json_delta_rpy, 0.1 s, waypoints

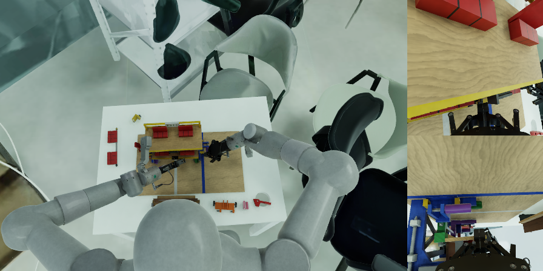R 450 -75 81, -2 70 -72, -100 -1 1, 0. L 429 42 75, 48 -63 -61, -7 -72 69, 0. Camera 18 -35 1278, 40 -2 -92, -7 -100 -1

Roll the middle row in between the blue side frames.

{"right": {"position": {"x": 0.1, "y": 0.2, "z": 0.3}, "rotation": {"roll": 0.1, "pitch": -0.2, "yaw": -0.7}}, "left": {"position": {"x": 10.9, "y": 1.0, "z": -0.8}, "rotation": {"roll": -0.4, "pitch": -0.2, "yaw": -0.1}}}
